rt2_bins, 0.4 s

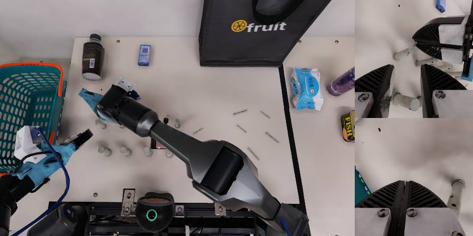R 317 215 59, 23 42 -88, -43 -76 -48, 0. L 231 254 95, 69 -35 -64, 15 -79 60, 32. Camera 107 -24 691, 29 1 -96, 1 -100 -1

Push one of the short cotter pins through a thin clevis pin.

0 129 128 130 128 128 128 255 128 128 128 128 128 128 167
